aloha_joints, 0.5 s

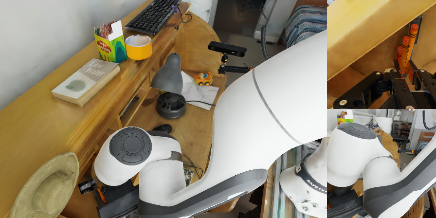R joints 55 29 -26 -117 1 169 65, 615 337 200, 44 6 -90, 45 85 28, 17. Camera 341 440 776, 30 -61 -74, -90 -44 0
[0.967, 0.513, -0.452, -2.040, 0.015, 2.944, 1.127, 0.19]

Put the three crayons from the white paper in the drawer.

[0.966, 0.513, -0.452, -2.040, 0.015, 2.944, 1.126, 0.45]
